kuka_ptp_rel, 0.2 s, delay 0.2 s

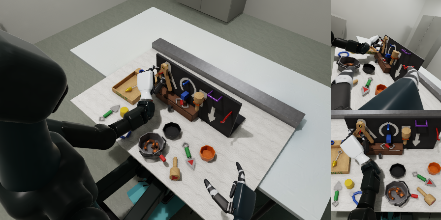R joints 1 -52 -23 -13 23 -3 27, 382 -349 257, 48 88 -6, 83 -43 36, 95, tips -2 28 199, 4 137 199, -12 80 139, -35 88 135, -57 99 133. L joints -53 -13 27 51 87 19 54, 655 178 181, 99 -9 -13, 15 73 66, 15, tips -15 90 186, -7 158 172, 5 111 123, 28 117 119, 51 127 115. Camera 28 -422 942, 47 43 -77, 67 -74 0

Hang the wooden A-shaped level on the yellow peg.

R: GRIP(95.0)
L: PTP_REL {A1 -0.62, A2 -0.09, A3 0.55, A4 1.00, A5 -0.14, A6 0.80, A7 0.64}
L: GRIP(0.0)
